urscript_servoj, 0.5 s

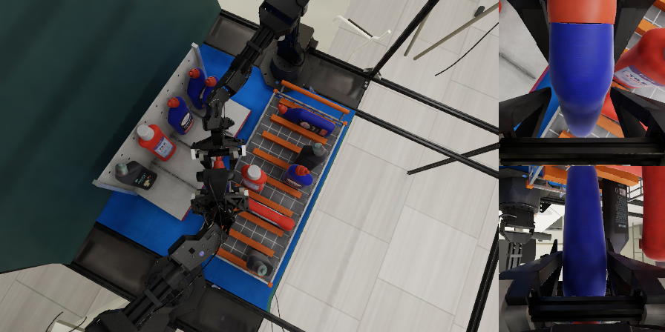R joints -11 10 2 53 44 110, -6 76 253, -42 72 -56, -86 -50 1, 44. L joints -18 -17 22 27 63 -55, -25 113 245, 28 -48 -83, -87 -50 0, 62. Camera -139 164 1029, 9 -19 -98, -90 -44 0
servoj([-0.1976, 0.1682, 0.0342, 0.9293, 0.7741, 1.9205]) # right
rq_move(76) # right
servoj([-0.3102, -0.2989, 0.3923, 0.4740, 1.1009, -0.9663]) # left
rq_move(4) # left

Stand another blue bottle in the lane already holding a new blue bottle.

servoj([-0.2475, 0.1054, 0.0556, 0.9681, 0.8535, 1.7902]) # right
rq_move(255) # right
servoj([-0.3861, -0.3659, 0.2900, 0.4705, 1.2714, -0.9605]) # left
rq_move(0) # left
